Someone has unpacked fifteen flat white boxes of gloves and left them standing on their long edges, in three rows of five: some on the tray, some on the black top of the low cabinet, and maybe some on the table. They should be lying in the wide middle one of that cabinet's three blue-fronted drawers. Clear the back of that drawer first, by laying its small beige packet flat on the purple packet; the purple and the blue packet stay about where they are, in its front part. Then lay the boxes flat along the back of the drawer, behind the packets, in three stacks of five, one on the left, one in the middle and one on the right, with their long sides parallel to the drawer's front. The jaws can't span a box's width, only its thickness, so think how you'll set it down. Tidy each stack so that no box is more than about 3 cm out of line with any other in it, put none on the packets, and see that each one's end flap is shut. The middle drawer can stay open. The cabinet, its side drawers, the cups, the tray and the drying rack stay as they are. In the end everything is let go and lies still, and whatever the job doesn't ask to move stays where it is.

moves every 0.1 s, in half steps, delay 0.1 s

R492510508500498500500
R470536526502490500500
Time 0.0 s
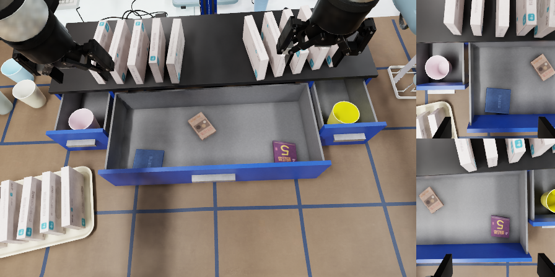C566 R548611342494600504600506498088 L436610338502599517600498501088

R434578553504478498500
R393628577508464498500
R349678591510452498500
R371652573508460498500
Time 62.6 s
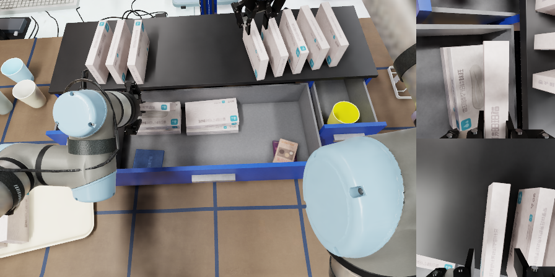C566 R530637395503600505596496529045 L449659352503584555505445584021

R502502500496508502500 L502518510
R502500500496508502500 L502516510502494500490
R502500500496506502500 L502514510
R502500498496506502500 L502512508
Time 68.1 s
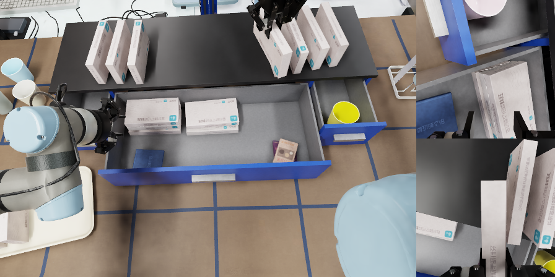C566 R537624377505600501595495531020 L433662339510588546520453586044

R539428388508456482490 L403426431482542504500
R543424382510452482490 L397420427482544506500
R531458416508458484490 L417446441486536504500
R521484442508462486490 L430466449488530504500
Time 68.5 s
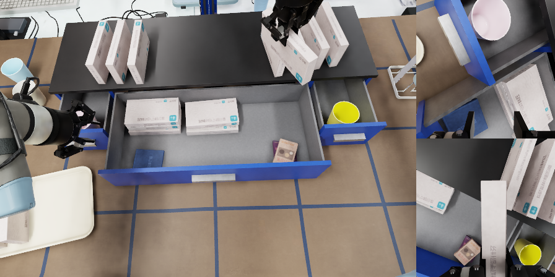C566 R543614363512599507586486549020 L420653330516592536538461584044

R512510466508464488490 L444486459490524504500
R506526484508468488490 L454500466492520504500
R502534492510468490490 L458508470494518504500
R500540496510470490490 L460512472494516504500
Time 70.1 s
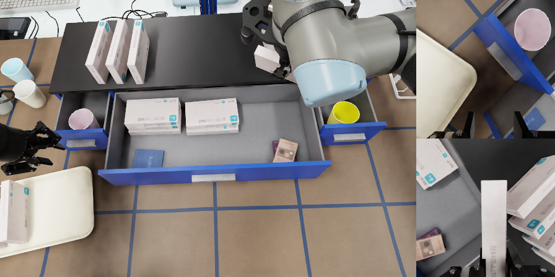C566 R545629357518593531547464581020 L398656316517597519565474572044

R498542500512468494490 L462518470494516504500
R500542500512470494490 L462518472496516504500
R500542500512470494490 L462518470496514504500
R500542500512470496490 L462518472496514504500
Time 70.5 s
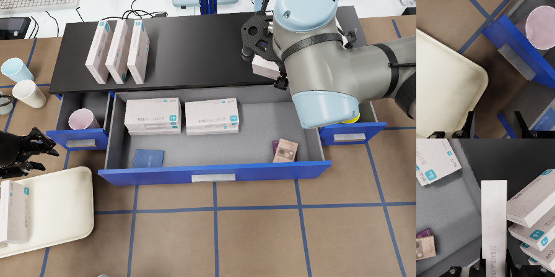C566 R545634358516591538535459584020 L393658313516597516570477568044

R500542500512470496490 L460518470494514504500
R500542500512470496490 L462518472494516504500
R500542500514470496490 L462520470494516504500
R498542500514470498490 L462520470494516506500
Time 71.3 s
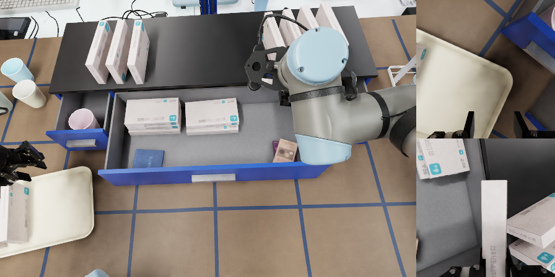C566 R544644358508586550513449585020 L384662307514598511579483559044

R500542500510476498490 L460518472496514504500
R500544500510476500490 L460518472496514504500
R498544500510478500490 L462518472496514504500
R498544500508482500490 L462518472496516506500
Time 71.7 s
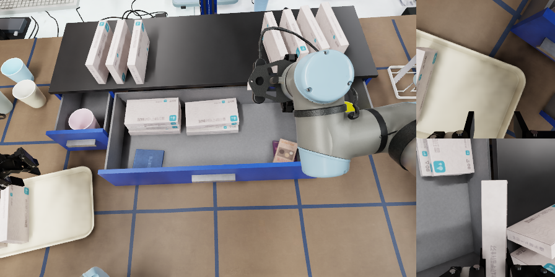C566 R544649358503584555504445583020 L379664304512599508583485554044

R498544500504488500490 L462518472496516506500
R500546498502494500490 L462518472496516506500
R500546498 L462518472496516506500
R500546498 L460518472496516506500
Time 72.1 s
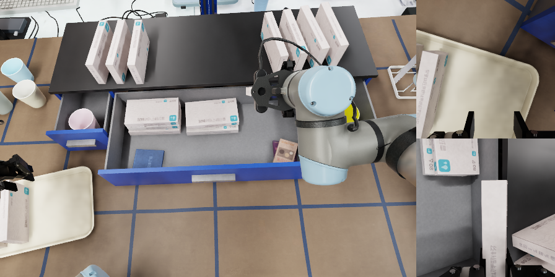C566 R544654358499582557499443582020 L375666301510599506587488549044

R500546498 L460518470496516506500
R500546500 L460518470496516506500
R500544500 L462518472496514506500
R500544500 L462518472496514506500
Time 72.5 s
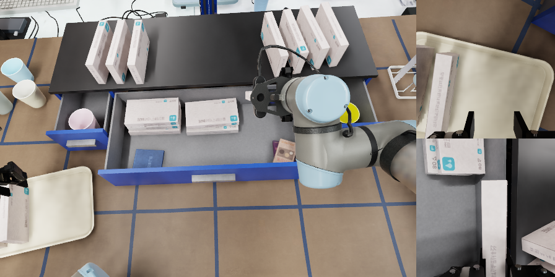C566 R544659358499582557499443582020 L370668297508600504590491543044

R500544498 L464518472496514506500
R500544498 L464518474498514506500
R500542498 L466518474498514506500
R500540498 L468516476498514504500
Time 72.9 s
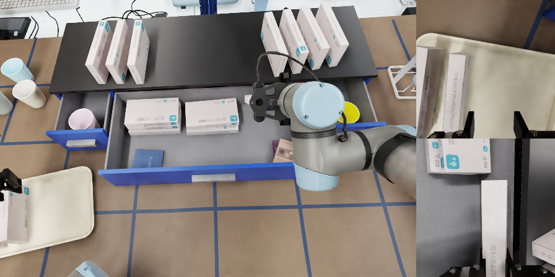C566 R544664358499582557499443582020 L365670294505600502592495538044

R500536500 L470514478498512504500
R500534500 L472514478498512504500
R500530500 L476512480498510504500
R500528498 L478512482498508504500
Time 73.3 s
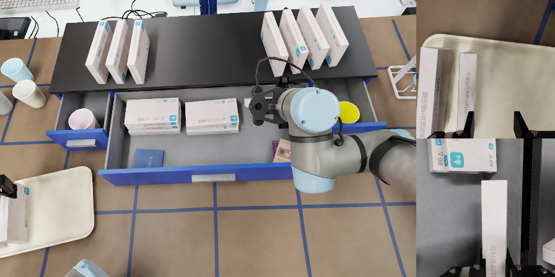C566 R544668358499582557499443582020 L361671292503600501594497533044

R500524498 L480510484498508504500
R500522498 L482510486498508502500
R500520498 L484508486498506502500
R500518498 L488508488
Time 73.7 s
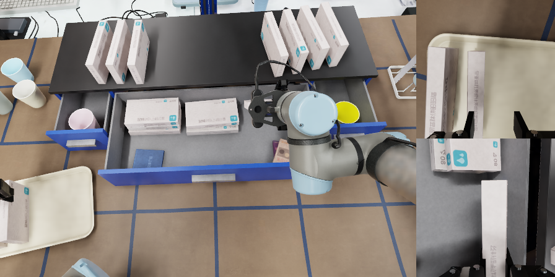C566 R544671358499582557499443582020 L359672290501600501596499529044

R500516498 L490506490
R500516500 L490506490
R500514500 L490506490500502500500
R500514500 L490506492
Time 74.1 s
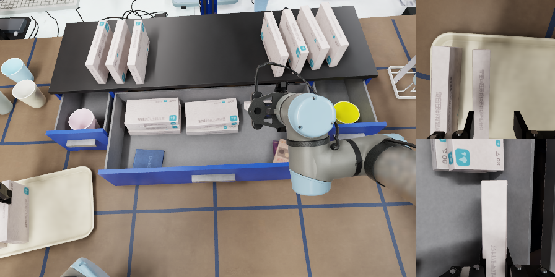C566 R544673358499582557499443582020 L357673289501600500596499528044

R500512498 L492506492
R500512498 L492506492
R500510498 L494506492
R500510498 L494504492500502500500
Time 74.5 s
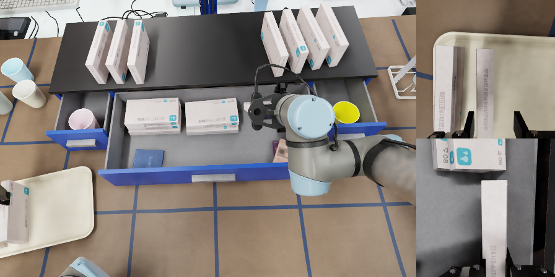C566 R544674358499582557499443582020 L356673289501600500596499527044

R500510498 L494504494
R500510498 L494504494
R500510498 L494504494
R500510500 L494504494
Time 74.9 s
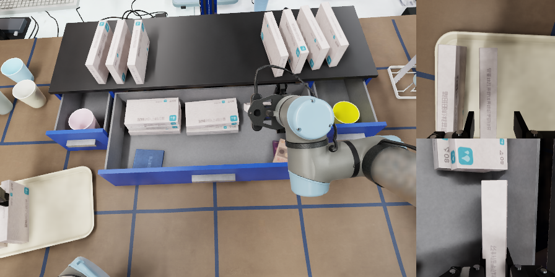C566 R544675358499582557499443582020 L355674288501600500596499527044

R500510500 L496504492
R500510500 L496506492
R500510498 L496506492
R500510498 L496504494500502500500
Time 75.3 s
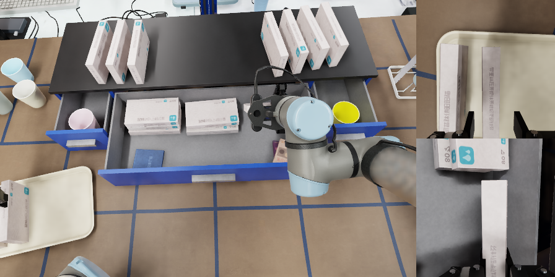C566 R544676358499582557499443582020 L354674288501600500596499527044

R500508498 L496504496
R500506498 L498502496
R500504498
hold
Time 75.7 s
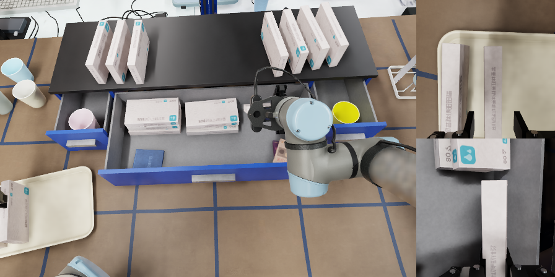C566 R544676358499582557499443582020 L354674287500600500597500526044

hold
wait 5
R500508508 L500512500
R500518516 L500524500
R500526522 L500536502
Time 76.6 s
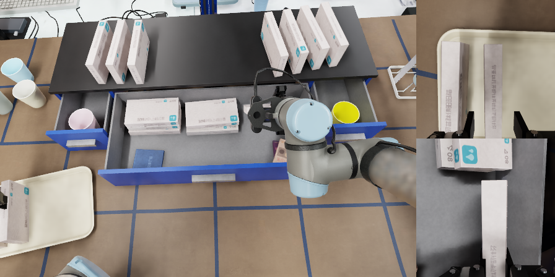C566 R544677358499582557499443582020 L354675287501600500597499526044

R498532528 L500544502
R498534530 L502548502
R498536530 L502548500
R500526524 L502550500
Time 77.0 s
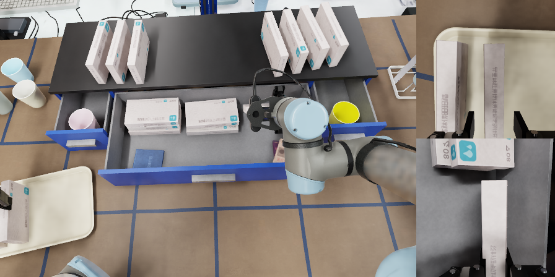C566 R544681360499582557499443582020 L354680287500600500597499526044

R500518518 L502550500
R500510510500500500536 L502536502500500500466
R500504506500500500536 L502522502500500500466
R500500504500500500536 L500510502500500500466
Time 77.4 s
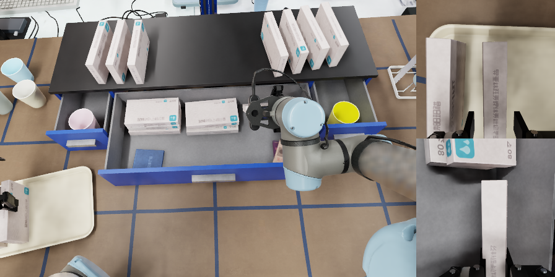C566 R544684363499582557499443582020 L354685287500600500597499526044

R500498502500500500536 L500502502
R500510500500500500528 L500498502500500500479
R500524498500500500513 L500496502500500500488
R500536496 L500496502500500500488
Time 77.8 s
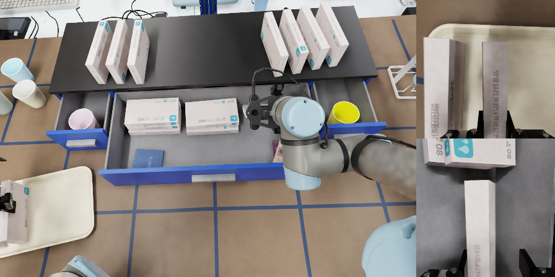C566 R544684363499582557499443582055 L354686287501600500597499526022

R500544494 L500494502500500500488
R500536494 L500496502
R500538494 L500486502
R500540494 L500480502
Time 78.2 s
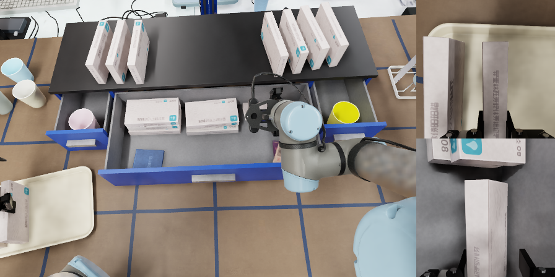C566 R544688363499582557499443582055 L354685286501600500597499526022

R500532494 L498480502
R500524484 L498474504
R500514472 L498470504
R500506462 L498466504
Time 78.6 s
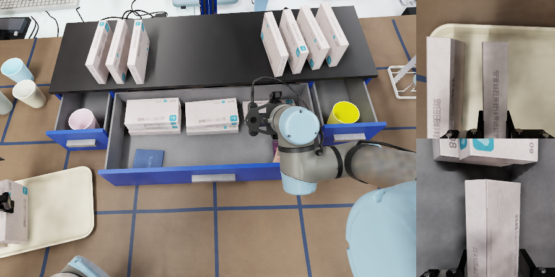C566 R544692362499582557499443582055 L354683286501600500597499526022

R500502454 L498464502
R500498464 L498472502
R500496474 L500470502
R500498484 L498470502
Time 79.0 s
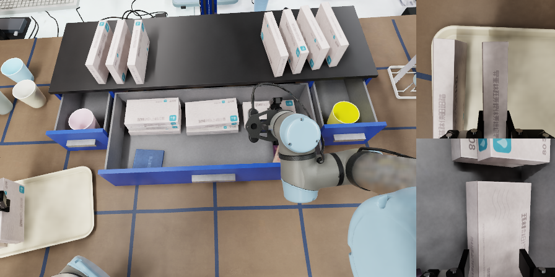C566 R544693358499582557499443582055 L354680286501600500597499526022

R500458462 L532450528502488496490
R501418438 L566430551504476490490
R501372440494516500490 L601412575506464486490
R502340452488530500490 L623400591508456482490
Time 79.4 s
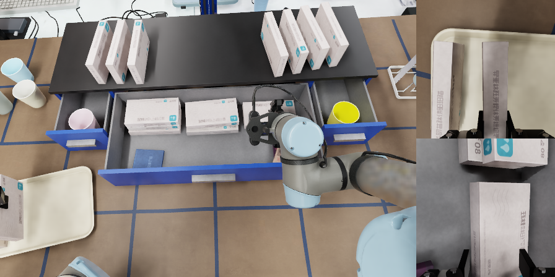C566 R544689354499582557499443582055 L358674289502600501595498530022

R502368468488530500490 L601420573506464486490
R502354482484540502490 L605418577508462484490
R502344488480546502500 L609416579508460484490
R502350516478552504500 L621406589510456484490
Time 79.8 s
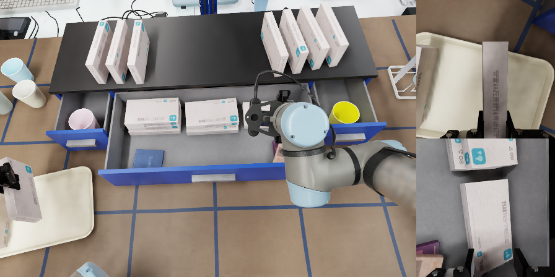C566 R545672350506585552510448585045 L371664298509600504589490545022

R502382516482542504500 L597424571508466486490
R502394538482546504500 L605420575510464486490
R503402556480548506500 L609416579512462486490
R501400572478554508500 L621408589514458484490
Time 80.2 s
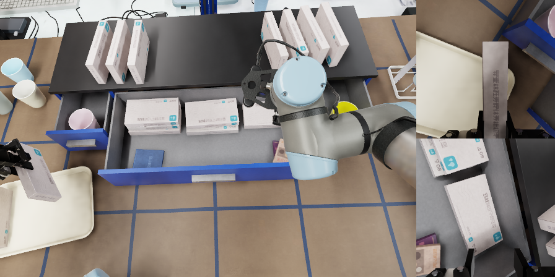C566 R545656352513589543527455585045 L383655308514599510579483558022

R501424560482544506500 L599424571512466488490
R501422564482548508500 L605420577512464488490
R501418570482550510500 L611416579514462488490
R501410578482556512500 L621406589516456488490
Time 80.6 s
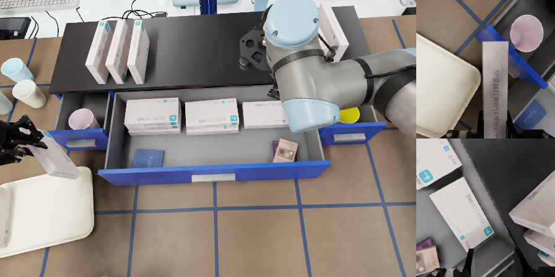C566 R545646361518593532545463581045 L396645317517597517568476569022

R501428564486544510500 L597424573514464490490
R501424568484546512500 L605420577514462490490
R501420570484548514500 L609416581516462490490
R501412580482554516500 L621406589518458488490
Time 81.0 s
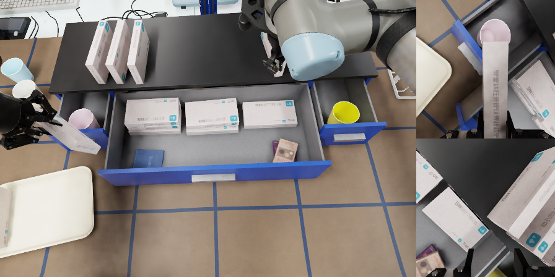C566 R545636369519596522563471572045 L409635326518595526555469578022

R501430564486544514500 L599424573514466490490
R500452548490536510500 L577454557512472492490
R500478532492526508500 L554486540510480494490
R500494524494520506500 L540508532508484496490
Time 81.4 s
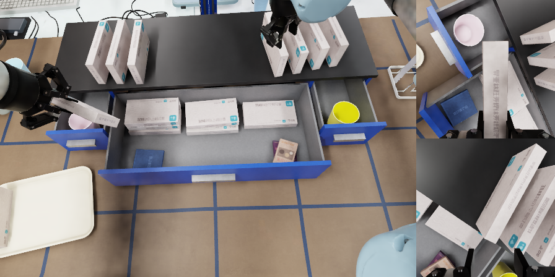C566 R545628378517598513577479561045 L421627335517593534541462583022

R500504520496516506500 L534522526506486498490
R500508520496516506500 L532532524506486498490
R500510520496514504500 L530534522506486498490
R500512520496514504500 L530536522506486498490
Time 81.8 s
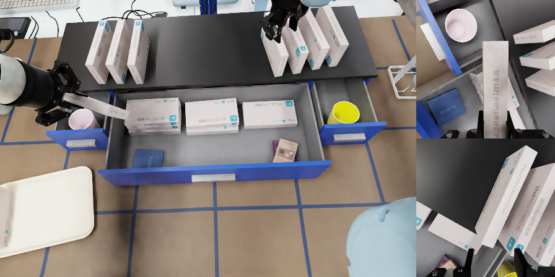C566 R545628381515598510582482555045 L425628338516591538535459584022

R498510518496514504500 L528532520506488498490
R498510516498514504500 L528532520506488498490
R498510516498514504500 L528534520506488498490
R500512518498514506500 L528534520506488498490
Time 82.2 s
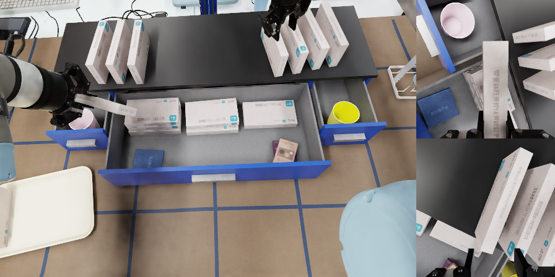C566 R545629383514599508585484550045 L428632341515590541530457585022

R500512518496514506500 L528536520506486498490
R500512520496514506500 L528536522506486498490
R500512520496514506500 L528536522506486498490
R500512520496514506500 L528536522506486498490
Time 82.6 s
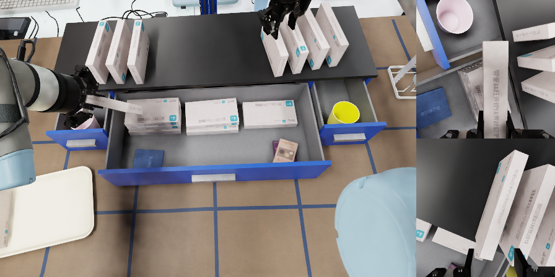C566 R545630385512599506588487546045 L431637343513589544525455585022

R500510516498514504500 L526534520506488498490
R500510516498514504500 L526534520506488498490
R500510516498514504500 L528534520506488500490
R498512518498514504500 L528534520506488500490
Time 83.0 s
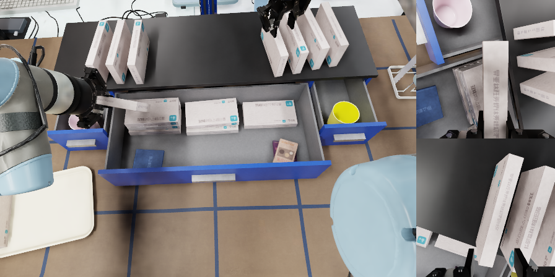C566 R545631388510599504591489541045 L434641345511588546520452586022

R498512518498514506500 L530536520506488500490
R498512520498514506500 L530536520506488500490
R500512520496514506500 L530536520506486498490
R500512520496514506500 L530536522506486498490
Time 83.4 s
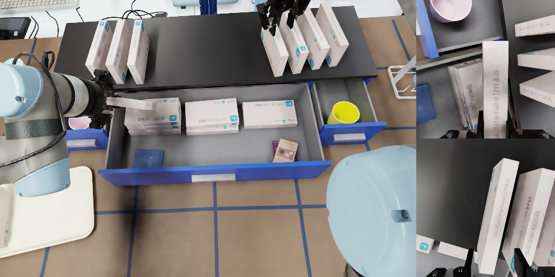C566 R545633390508600503593491535045 L437645348509587549516450585022

R500510516496512506500 L526534520506488498490
R500510516498512504500 L526532520506488500490
R500510516498512504500 L526532518506488500490
R500510516498512504500 L524530518504488500490
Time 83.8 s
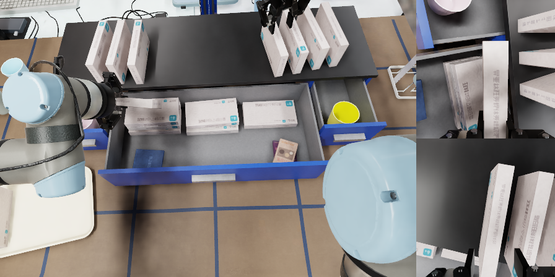C566 R545634392506600502595494531045 L440649350506585552511448585022

R500510516498512504500 L524530516504490500490
R500510514498512504500 L522528516504490500490
R498508512498510504500 L520526514504492500490
R498508510498510504500 L520524514504492500490
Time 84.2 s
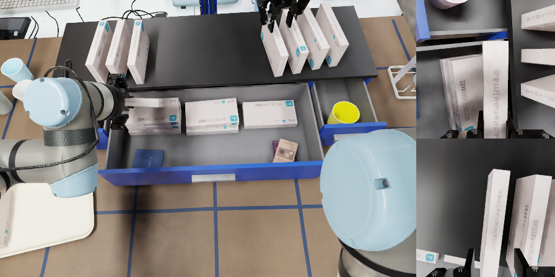C566 R545635394504600501596496526045 L443652352504585553507447584022

R498508510500508504500 L518520512504492500490
R500506508500508504500 L516518512504494500490
R500506508500506502500 L514516510504494500490
R500504508500506502500 L514516508502494500490
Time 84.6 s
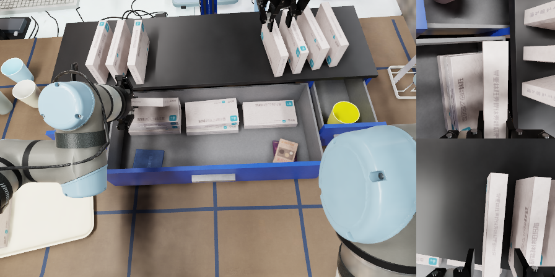C566 R544636396503600500597497522045 L445655353502584555504445584022

R500504508500506502500 L512514508
R500504506 L512514508502496500490
R500504506 L510512508
R500504504498504502500 L510508508502496500490
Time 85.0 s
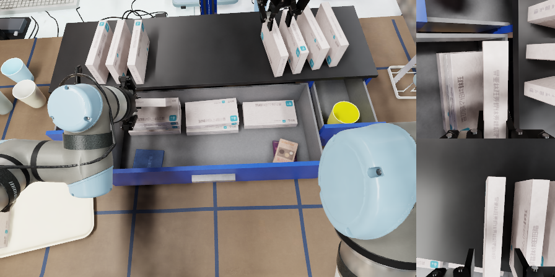C566 R544636397502600501598498520045 L446657354501583555502445583022

R500504504 L508506506
R500504502 L508506506
R500502502 L508504506
R500502502500504502500 L508504506502498500490
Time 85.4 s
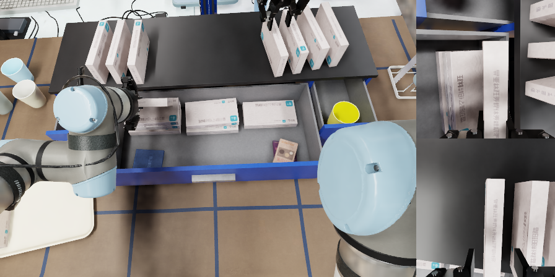C566 R544637397501600500598499519045 L447658355500583556501444583021

L508504506
R500502502 L506504506
R500502502 L506504506502498498490
R500504502 L506504506
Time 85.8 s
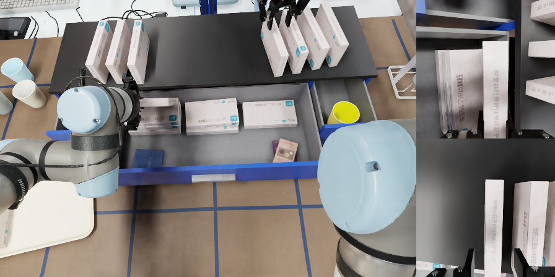C566 R544637398501600500598499518045 L448659355500583556500444583021

R500504504500502500500 L506504506502498500490
R500504504 L508506506
R500504504 L508506506502498500490
R500500504500502500500 L508506506
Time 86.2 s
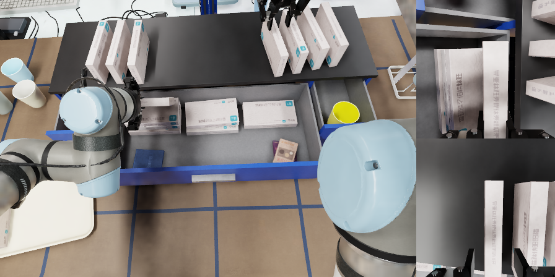C566 R544638398500600500599500517045 L448659355500583556500444583021

L506504506
L506502504
L504500504
L504500502
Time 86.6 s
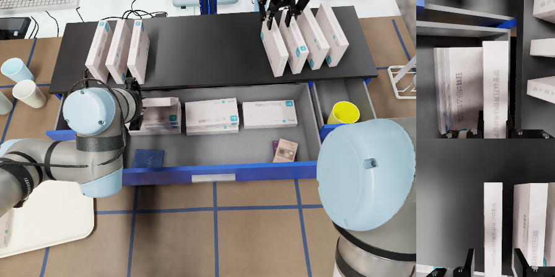C566 R544638398500600500599500516045 L448660356499582557499443582021

hold
hold
hold
hold
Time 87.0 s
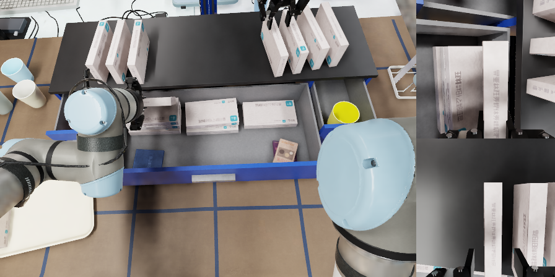C566 R544638398500600500599500516045 L449660356499582557499443582021

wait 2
R500512500 L500510506
R500524500 L500518514
R500536500 L500528520
R500542500 L500534524
R500544500 L502538526
R500544500 L502540526
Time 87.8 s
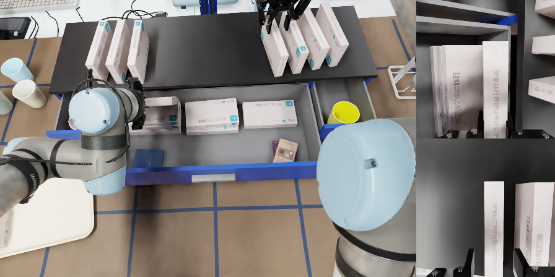C566 R544642398500600500599500516045 L449663358499582557499443582021

R500546502 L500530520
R500546502 L500520514
R500532502500500500465 L500512508500498500534
R500520500500500500465 L500506504500498500534
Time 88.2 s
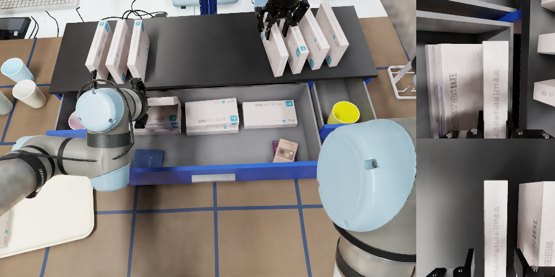C566 R544647398500600500599500516045 L449667361499582557499443582021

R500508500500500500465 L498504502500498500534
R500502500 L500502500500500500534
R500498500500500500475 L500512498500500500525
R500496500500500500489 L500524498500500500509
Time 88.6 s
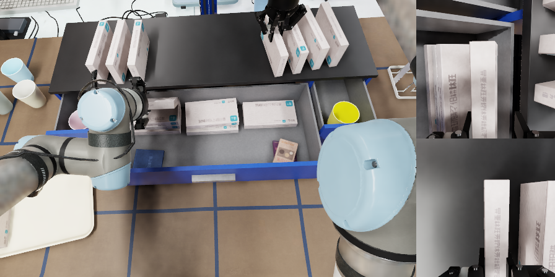C566 R544649398500600500599500516021 L449667361499582557498443582050

R500496500500500500489 L500534496
R500494500500500500489 L500542494
R500490502 L500546494
R500484502 L500548494
